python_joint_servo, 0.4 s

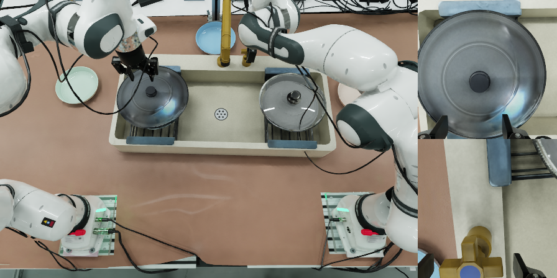R joints 48 39 -22 -79 16 121 120, 631 -126 175, 6 4 -100, -99 12 -5, 89. L joints -20 -7 -9 -121 -3 111 -26, 433 268 303, -3 1 -100, -4 -100 -1, 65. Camera -38 30 1035, 32 1 -95, 0 -100 -2
right.servo_j([0.839, 0.687, -0.382, -1.381, 0.286, 2.106, 2.099])
right.gripper.move(0.089)
left.servo_j([-0.354, -0.116, -0.158, -2.107, -0.049, 1.935, -0.458])
left.gripper.move(0.065)

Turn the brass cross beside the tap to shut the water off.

right.servo_j([0.840, 0.663, -0.386, -1.358, 0.275, 2.061, 2.087])
left.servo_j([-0.354, -0.118, -0.158, -2.110, -0.048, 1.936, -0.458])
